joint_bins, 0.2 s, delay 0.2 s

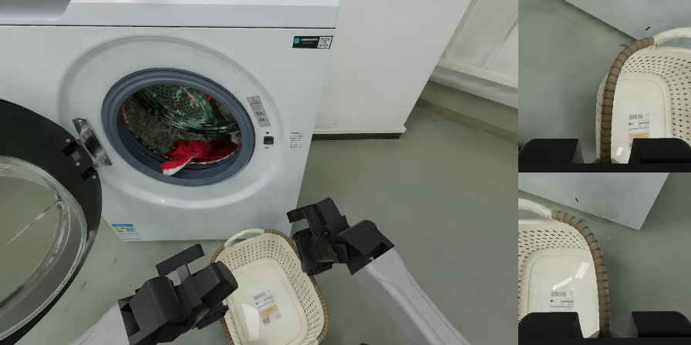R joints 28 72 79 -71 -3 8, 207 -126 223, 36 24 -90, 37 -92 -10, 10. L joints -57 60 70 -79 -19 -78, 120 90 218, 47 -12 -88, 33 -89 30, 10. Camera -46 19 852, 69 -4 -73, -3 -100 2

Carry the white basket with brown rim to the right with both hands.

128 128 128 128 128 128 0 127 128 128 128 128 127 0
